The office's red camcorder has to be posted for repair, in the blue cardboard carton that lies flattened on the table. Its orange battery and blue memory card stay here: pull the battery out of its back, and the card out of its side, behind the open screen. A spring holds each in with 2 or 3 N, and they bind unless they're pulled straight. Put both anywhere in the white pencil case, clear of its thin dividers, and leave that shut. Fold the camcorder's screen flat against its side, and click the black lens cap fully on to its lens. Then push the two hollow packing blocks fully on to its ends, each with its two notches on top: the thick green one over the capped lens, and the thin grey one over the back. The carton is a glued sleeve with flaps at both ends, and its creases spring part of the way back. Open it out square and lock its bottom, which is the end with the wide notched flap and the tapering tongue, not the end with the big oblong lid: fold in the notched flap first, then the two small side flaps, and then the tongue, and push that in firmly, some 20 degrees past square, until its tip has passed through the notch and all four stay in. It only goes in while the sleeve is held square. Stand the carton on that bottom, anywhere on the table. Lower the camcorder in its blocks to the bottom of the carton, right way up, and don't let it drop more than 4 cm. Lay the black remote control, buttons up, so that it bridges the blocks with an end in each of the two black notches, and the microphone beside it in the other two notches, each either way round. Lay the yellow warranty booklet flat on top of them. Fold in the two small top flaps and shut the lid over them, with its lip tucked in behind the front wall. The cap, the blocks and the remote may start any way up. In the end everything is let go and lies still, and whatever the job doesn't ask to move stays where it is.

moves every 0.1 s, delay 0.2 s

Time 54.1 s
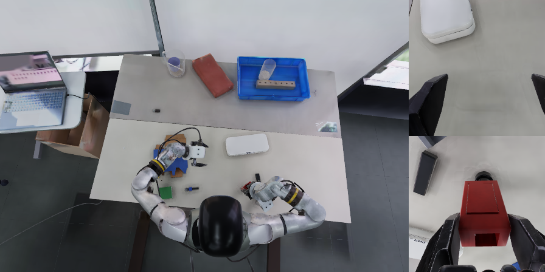C571 R547755274484596521419499441040e590701248 L503757308575566496484513402075e444714273

L479500492506520509500
L479500492506520509500
L479501492507520509500
L479501492507519509500
L479501492507519509500
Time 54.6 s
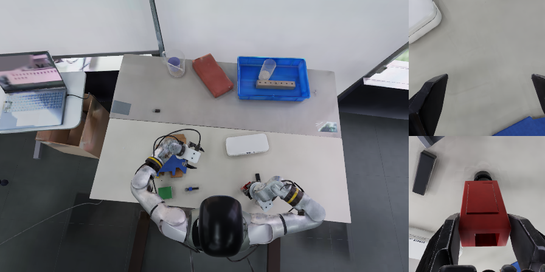C571 R547755274484596522419500441040e590702248 L495758304563575481453517413075e444712274

L478500492506519509500
L479500492506520509500
L478500492506519509500
L478501492506519509500
L478501492506519509500
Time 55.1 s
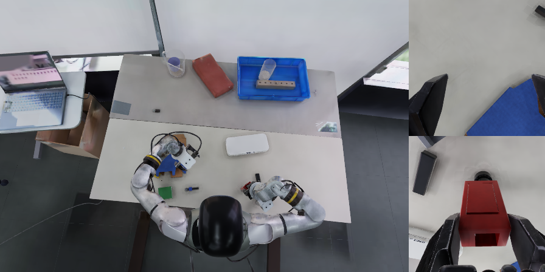C571 R547755274484596522419500441040e590702248 L486758300545584472427517433075e444710275

L478501492507520509496
L478500492507520510500
R500502500 L479500491506520509500
R500504501 L480500491506520509500e498485501
R500504501 L486500495504513506500e499485501
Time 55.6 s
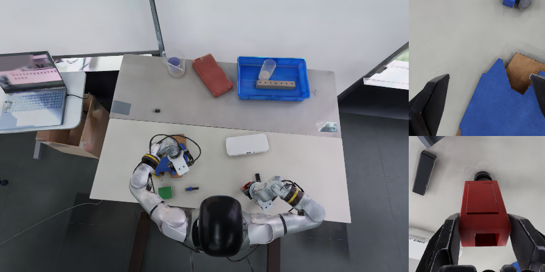C571 R547755274484596521419499441040e590703248 L477759296525592469409511460072e444707275

R501504502 L486502494503511506500
R501505501 L487504492502510505500
R501505501 L487501494503511505500
R501504500 L491499497502507504500
R501503499e499507500 L493499499502506503500e500490501
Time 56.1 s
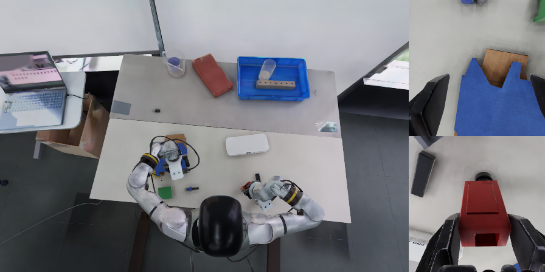C571 R547757275484596522419499441040e589704248 L472759293510595471402504480072e443703274

R501504499 L492499499502506503500e500489501
R500503500 L490501496502507504500
R501502502 L489503494502507504500
R501503502 L490501497502507504500
R501503502 L494500499502504502500
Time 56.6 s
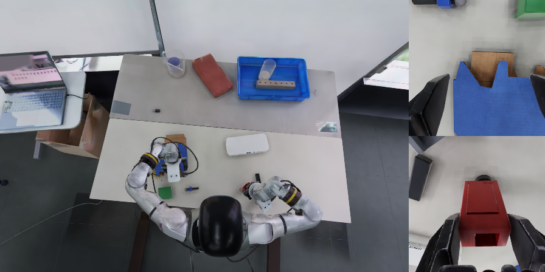C571 R547758274483596521419499441040e589706248 L469759292503596474400500491072e443701274

R501503501 L497499501
R501502501 L499499501
R501502501 L499499502
R501503501 L499499502
R501503501 L499499502
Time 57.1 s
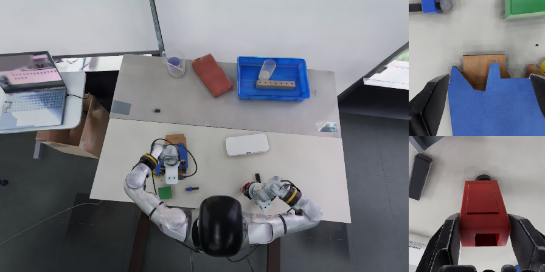C571 R547758274483596521420499440040e589707248 L467759291500597475400498496072e442700274

R501503501
R501502501
R501502501
R501503501
R501503501
R501502501
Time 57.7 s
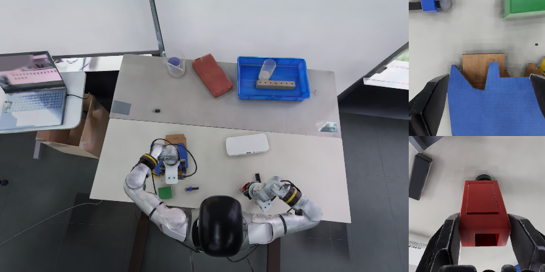C571 R547758274483596521420499440040e589707248 L467759291500597475400499495072e442701273

R501502501
R501504501 L502515498500499500500
R501505501 L504529496
R501505501 L502530496500498502500
R501505501 L501526497
R501505501 L500526497
R501497501500501500490 L500519497
R501488501499502502490 L498509499
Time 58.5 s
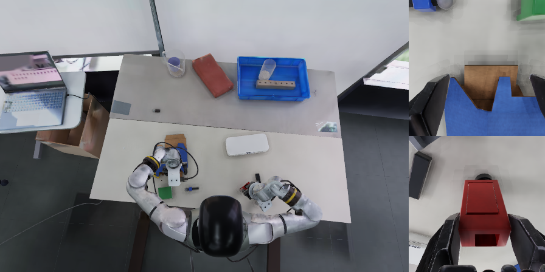C571 R546758274483596522420499440040e589706247 L469770289501597475400499493072e443705274

R501479502498505509490 L498503500500500500472
R498472503497506516490 L499502499500500500472
R499480505499505513490 L505502499500497501483
R499487509503502506490 L512502500500493501491
R500494506503500501490 L523502503499486500491
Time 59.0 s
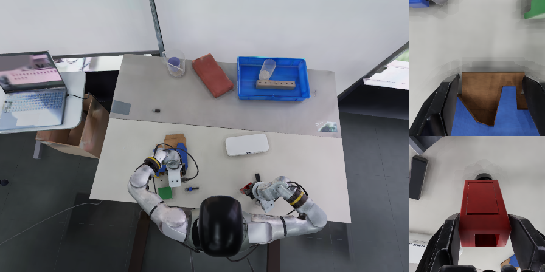C571 R547752274472594519417486446040e590702244 L469772290501597476400499491054e444708274

R501498503 L531502505499482500491
R501499502 L535502506499479500490
R501499502 L536501506499478500490
R501499502 L536500507499477500490
L536500507499478500490
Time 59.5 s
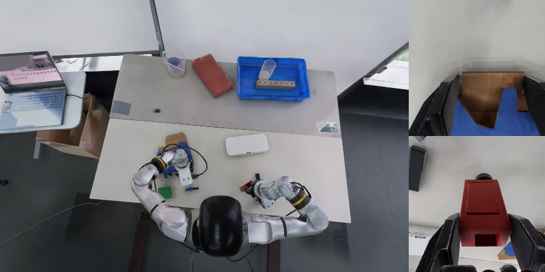C571 R547751275471593521417486446040e591701242 L481772292507597477406499467054e447710276

Re500494499 L535499507500478500490
Re500494499 L534499507500478500490
L534499508501478500490
R498501498 L534499508501478500490
L534498507501478500490
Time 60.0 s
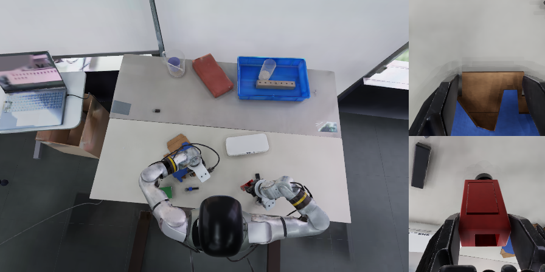C571 R547750276471593522417487446040e591700242 L496773294514597479421498438054e453713280

L533498507501478500490
L533498507501478500490
L531498507501477500490
L530498507501478500490
L526498507501480500490
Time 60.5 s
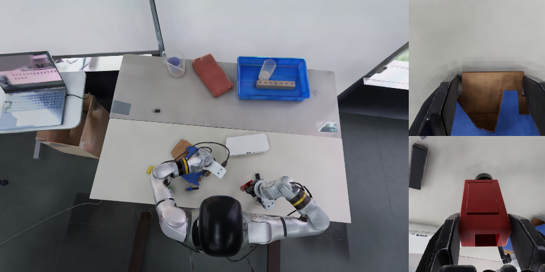C571 R547750276471593521417486446040e591700242 L511773295519597485445498416054e463717282

L517498506501486501490
L514498505502488501490
L514498504502490500490
L514498504502490500490
L510498503501494500490
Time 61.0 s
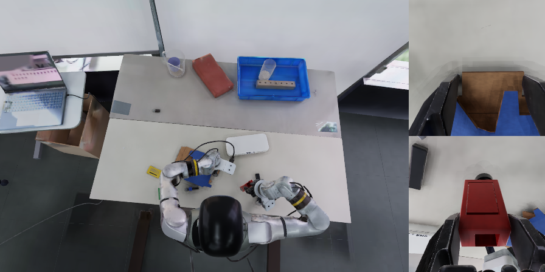C571 R547750276471593521417487446040e591700242 L520773296521597490466498406054e471719283

L508498503501495500490
L509498503501495500490
L510498503502494500490
L510498503502494500490
L511498502502495499490
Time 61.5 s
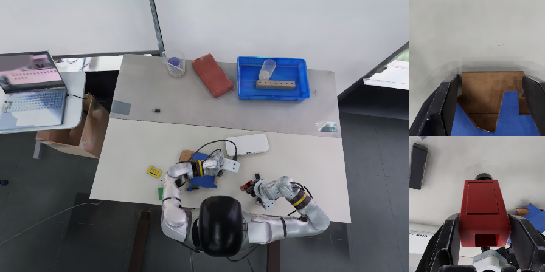C571 R547750276471593521417487446040e591700242 L523773297522597492476497403054e475720283

L508498503501496499490
L505498502
L502499501
L502499500501501500515
L503499500501501500515
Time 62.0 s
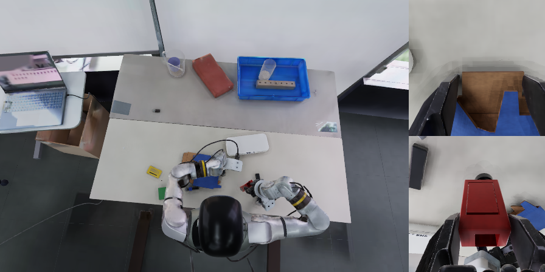C571 R547750276471593521417487446040e591700242 L525773297523597493481497402054e478721282

L502499500502501500511
hold
hold
hold
hold
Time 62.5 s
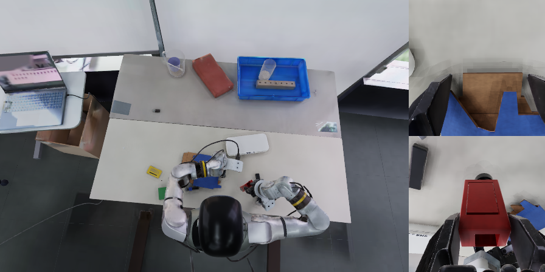C571 R547750276471593521417487446040e591700242 L526772297523597494481499402067e478720283

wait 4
L497485500
L495470501
L495469500
L485476494498505499500
L473481490497509499500
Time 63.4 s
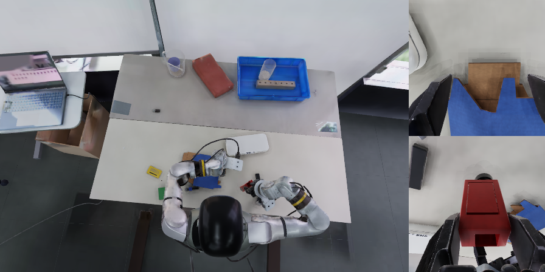C571 R547750276471593521417487446040e591700242 L525765298522597496480501402067e475717284

L469481488498513499500
L469483486499516499500
L467486485499517499500
L467488484498518499500
R494498504499502505490 L466489484498518499506
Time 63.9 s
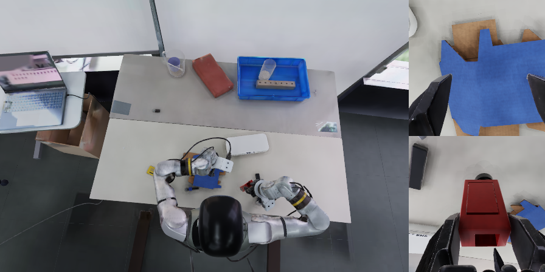C571 R547750276471593521417487446040e591700243 L510758295521597492465500406067e461711283

R488496509498503511490 L465490484498518499506
R484494512497505515490 L464490485498517498500
R483494512497505515490 L465489486498517498500
R484493513498506515490 L465488486499517498500
R483493513497506515490 L467489486499517498500
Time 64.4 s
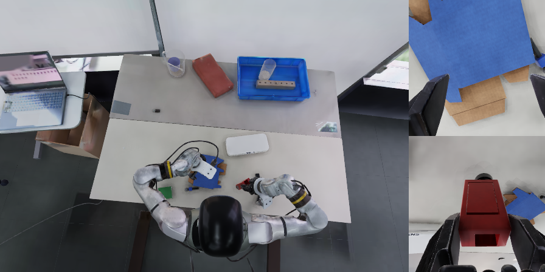C571 R542749279459589521417474450040e590703244 L492754291518597486444498417073e445704276

R481492514496506517490 L466492485499519498500e479482474
R479491515496507520490 L465495484498521498500e483483474
R484494509497505515490 L476499486497516498500
R486494510497506516490 L478503485497517498500
R485493513498507518490 L475505483498519499500
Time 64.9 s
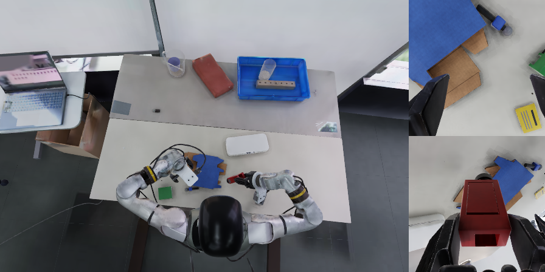C571 R534746284440578521423452459040e589709246 L477750286514597481424499435073e436698265

R483493514497508523490 L469508481499521500500
R485493514497508522490 L470509481499523499500
R487494513497508522490 L472510481498523499500
R487494513497508522490 L471510481498523499500
R492495509499506515490 L481507486498515499500
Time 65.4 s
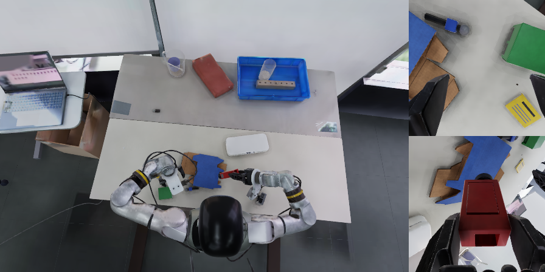C571 R528745289423558525437429470040e587717245 L466754279508597477407498463073e433697259

R494495507499505514490 L482506487498513500500
R495495505499505513490e497508494 L483506487499511500500
R493495506499505515490 L481507486498512500500
R495496505500503510490 L486505490498508500500
R493497504498504514490 L493502495499503500500
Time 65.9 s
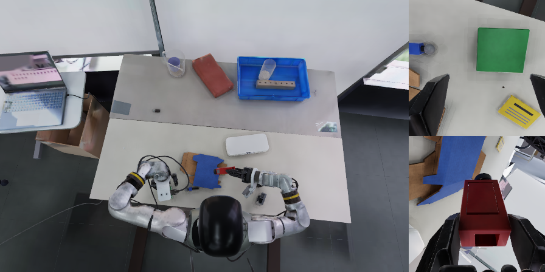C571 R525744292414541531451416477040e585724242 L458757274502597475401498486073e432696257

R492497504497505518490 L497501497
R491497505497507521490 L498500498
R492496507498506519490 L498500498
R494496506498505516490 L498500497
R494496505498505516490 L499500498
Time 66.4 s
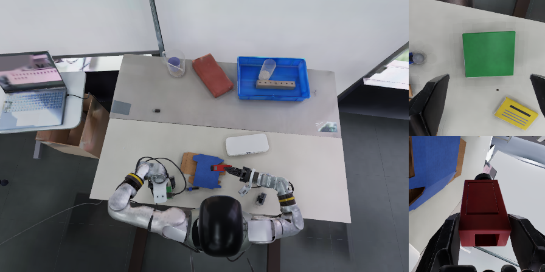C571 R522744294410522537471406483040e581730240 L456757273500597475400498491073e431696256

R492498503497505517490
R492497503498504516490
R495497501499502510490
R497497499500500504490
R497497497
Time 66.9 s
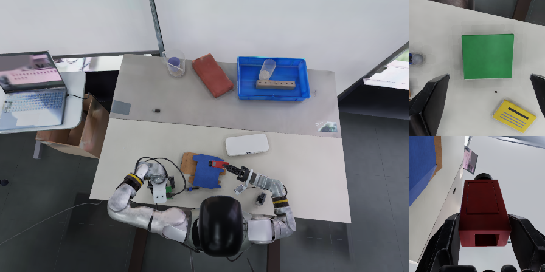C571 R520744297410504544489401487040e577734238 L456757273501597474401498489073e431696256

R497497497
R497496498
R497496497
R497497498
R498497498
R499498499
hold
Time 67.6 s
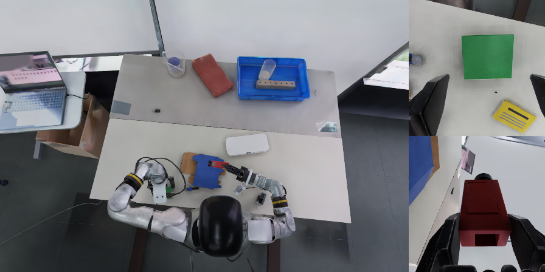C571 R520744297410504543490401487040e577735238 L456757273501597474401498489073e431696255

hold
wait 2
L500503498507500501500
L501505496514499502500
L500507495520500504500
L503507497522501503500
